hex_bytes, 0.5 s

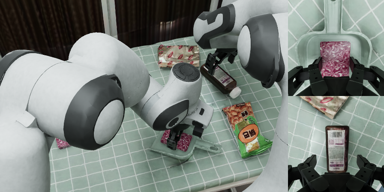R 264 938 801, 0 100 0, 80 0 60, 85. L 104 997 556, 0 100 0, -40 0 -92, 55. Camera 1019, 0 81 59, 100 0 0

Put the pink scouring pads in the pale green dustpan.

800800800800800800000805801801800800800729
